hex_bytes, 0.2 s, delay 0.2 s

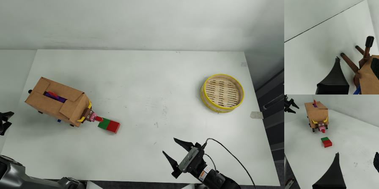R 99 684 100, -68 35 64, 69 0 73, 60. L -658 814 257, 5 70 72, 47 -65 60, 57. Camera 943, -1 91 43, 100 2 0

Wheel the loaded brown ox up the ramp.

8008008008008008006668188E88E97F58088036F7
